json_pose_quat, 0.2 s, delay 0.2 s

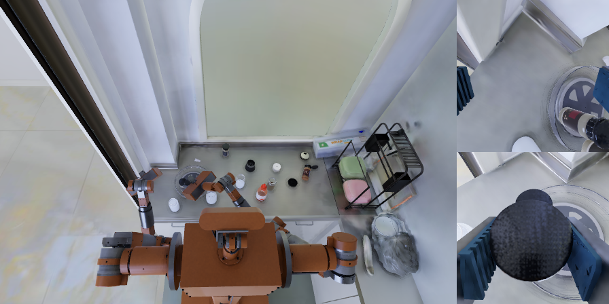R 447 193 150, 44 55 -71, 78 -62 0, 41. L 467 385 167, 56 -1 -83, 51 -79 35, 88. Camera -171 28 1332, 57 -3 -82, -2 -100 3
{"right": {"position": [0.447, 0.193, 0.150], "rotation": [0.167, -0.833, -0.399, -0.344], "gripper": 0.041}, "left": {"position": [0.467, 0.385, 0.167], "rotation": [0.098, 0.906, 0.308, 0.274], "gripper": 0.088}}

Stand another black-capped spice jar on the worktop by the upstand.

{"right": {"position": [0.447, 0.191, 0.157], "rotation": [0.163, -0.836, -0.400, -0.339], "gripper": 0.000}}
